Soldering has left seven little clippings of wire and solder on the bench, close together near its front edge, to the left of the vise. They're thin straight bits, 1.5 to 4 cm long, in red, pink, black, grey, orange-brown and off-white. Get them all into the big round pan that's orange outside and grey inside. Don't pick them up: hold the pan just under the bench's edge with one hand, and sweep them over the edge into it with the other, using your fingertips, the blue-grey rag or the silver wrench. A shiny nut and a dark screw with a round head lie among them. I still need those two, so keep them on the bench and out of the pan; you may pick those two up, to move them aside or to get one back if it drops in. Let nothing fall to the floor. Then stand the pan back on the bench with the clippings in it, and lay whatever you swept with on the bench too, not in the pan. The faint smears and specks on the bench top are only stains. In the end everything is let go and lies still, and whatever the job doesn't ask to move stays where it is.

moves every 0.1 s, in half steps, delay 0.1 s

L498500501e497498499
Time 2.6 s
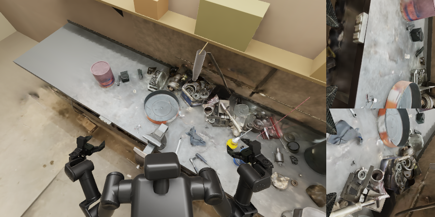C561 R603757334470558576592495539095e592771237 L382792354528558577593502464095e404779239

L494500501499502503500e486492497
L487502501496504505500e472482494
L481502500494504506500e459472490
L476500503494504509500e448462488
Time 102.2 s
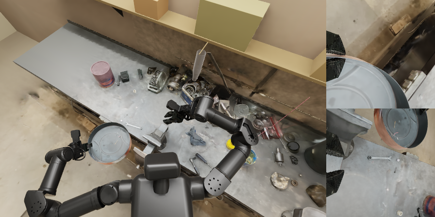C561 R497760373441578520532500595025e599712320 L357808345490590543598500522004e364721243

L522492538
L522498538
L530502548
L542500561
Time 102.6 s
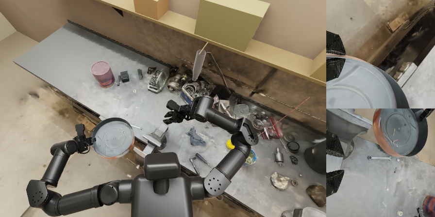C561 R497760373441578520532500595025e599712320 L363806355490590543598500522004e362720252

L526502538
L523504537
L530504548
L540500560
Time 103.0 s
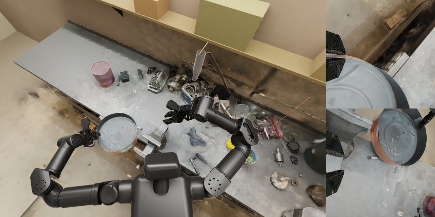C561 R497760373441578520532500595025e599712320 L369806365490590543598500521004e362718263

L523502537
L523504537
L530504548
L540500560
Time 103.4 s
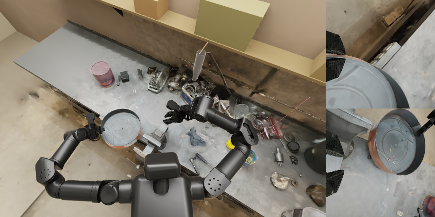C561 R497760373441578520532500595025e599712320 L376806375491590543598500521004e364716273

L523502537
L522504538
L529504550
L541500562
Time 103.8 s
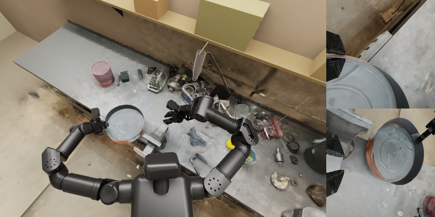C561 R497760373441578520532500595025e599712320 L382806384491590543598500521004e367714284

L523500537
L522500538
L527502551
L540498565
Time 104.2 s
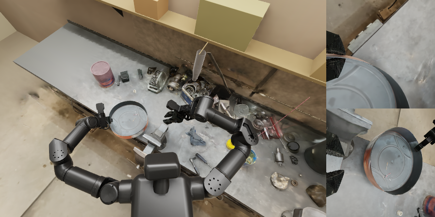C561 R497760373441578520532500595025e599712320 L388806394491590543598500521004e371713295

L525498541
L527500540
L536502546
L549498557
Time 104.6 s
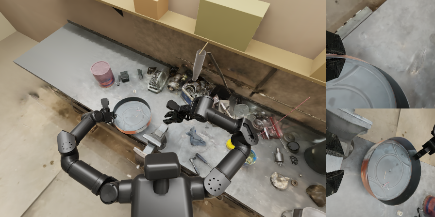C561 R497760373441578520532500595025e599712320 L395806403490590543598500521004e378713304

L529498536
L533500531
L545502535
L564498543
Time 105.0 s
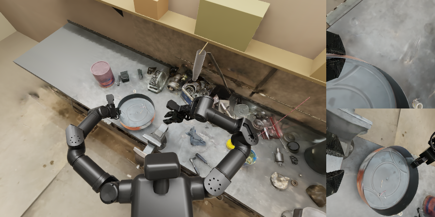C561 R497760373441578520532500595025e599712320 L403806411490590543598500521004e385713312

L539498528
L539500521
L551500522
L572498526
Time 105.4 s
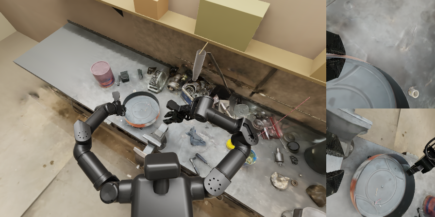C561 R497760373441578520532500595025e599712320 L413806417490590543598501521004e392714319

L546498516
L541500512
L553500514
L578500515
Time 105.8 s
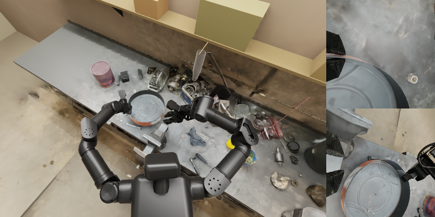C561 R497760373441578520532500595025e599712320 L424806420490590543598501521004e398715323

L550500512
L542500511
L552500515
L577500514
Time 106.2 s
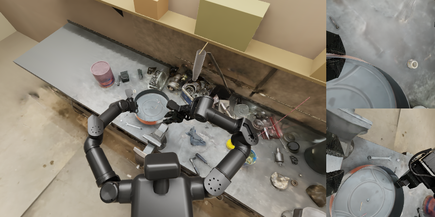C561 R497760373441578520532500595025e599712320 L436806423490590543598501521004e405716327

L550500509
L542504511
L547510515
L560510512
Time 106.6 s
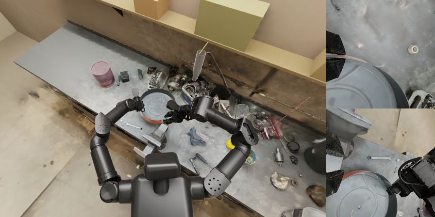C561 R497760373441578520532500595025e599712320 L448807425490590543598500521004e414718330

L534524505
L505532504
L497534502
L498520501
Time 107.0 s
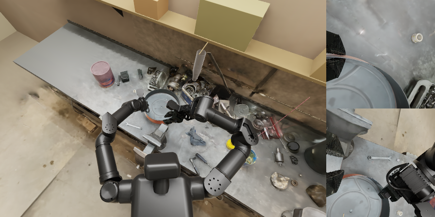C561 R497760373441578520532500595025e599712320 L454812426491590543598500521004e420721332

L498516501
L497516502
L497518502
L498512501
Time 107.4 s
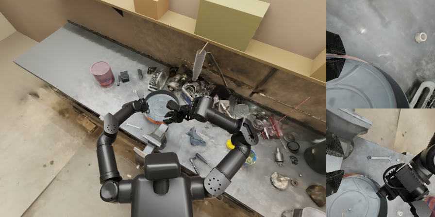C561 R497760373441578520532500595025e599712320 L454815426491590543598500521004e421723332

L497510502
L496510500
L496512500
L494514499
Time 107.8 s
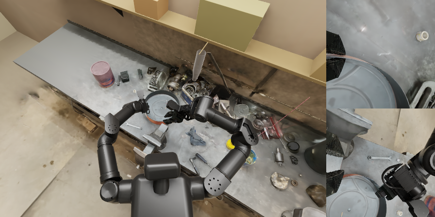C561 R497760373441578520532500595025e599712320 L455817426491590543598499521004e422724332

L494514499
L493510500498500501535
L493506500498500501535
L493506497499498503528
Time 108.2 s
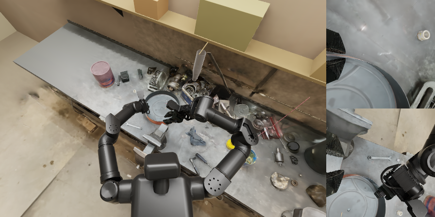C561 R497760373441578520532500595025e599712320 L455818427492590543598499521018e423724332

L497506495499500503511
L499506494
L495506496
L494504499
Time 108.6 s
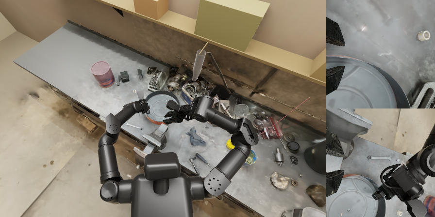C561 R497760373441578520532500595025e599712320 L454819426491590543598500521038e423725332

L497502499
hold
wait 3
L500486493
L502472487
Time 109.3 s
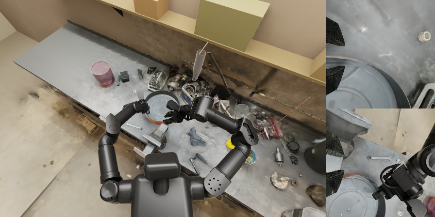C561 R497760373441578520532500595025e599712320 L454819426490590543598501521038e422724332

L509444480
L513426471
L516418469
L515418467
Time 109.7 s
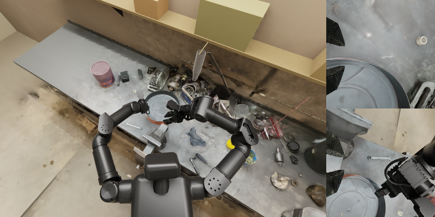C561 R497760373441578520532500595025e599712320 L454808420489590542598501522038e414719330

L513434475
L509452485
L506476494
L504490500
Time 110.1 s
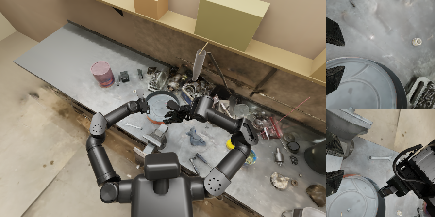C561 R497760373441578520532500595025e599712320 L456797415490590543598501521038e408713328

L503496501
L503496501
L503496501
hold
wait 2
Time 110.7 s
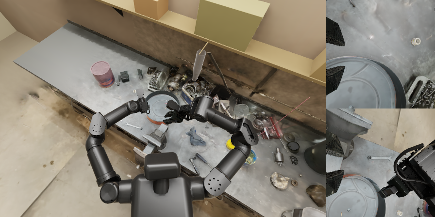C561 R497760373441578520532500595025e599712320 L456797416490590543598500521038e408713328

hold
hold
hold
hold
